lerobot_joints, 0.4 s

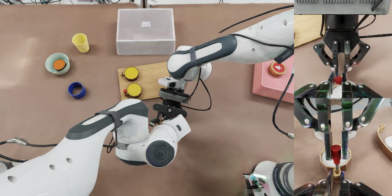R joints 8 45 34 -114 22 119 -140, 235 -100 22, -79 22 -58, 27 96 1, 14. L joints -115 37 39 -118 9 160 -76, 221 -94 85, 48 -13 -87, -27 -96 -1, 13. Camera 19 -15 867, 37 1 -93, 0 -100 0
{"right_j1.pos": 7.9, "right_j2.pos": 45.5, "right_j3.pos": 33.5, "right_j4.pos": -113.9, "right_j5.pos": 22.2, "right_j6.pos": 118.7, "right_j7.pos": -140.1, "right_grip.pos": 17, "left_j1.pos": -114.6, "left_j2.pos": 37.0, "left_j3.pos": 39.0, "left_j4.pos": -117.5, "left_j5.pos": 8.6, "left_j6.pos": 160.2, "left_j7.pos": -76.3, "left_grip.pos": 16}

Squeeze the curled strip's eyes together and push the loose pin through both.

{"right_j1.pos": 7.9, "right_j2.pos": 45.5, "right_j3.pos": 33.5, "right_j4.pos": -113.9, "right_j5.pos": 22.1, "right_j6.pos": 118.7, "right_j7.pos": -139.9, "right_grip.pos": 0, "left_j1.pos": -113.8, "left_j2.pos": 37.8, "left_j3.pos": 38.4, "left_j4.pos": -116.9, "left_j5.pos": 8.2, "left_j6.pos": 160.7, "left_j7.pos": -76.0, "left_grip.pos": 0}
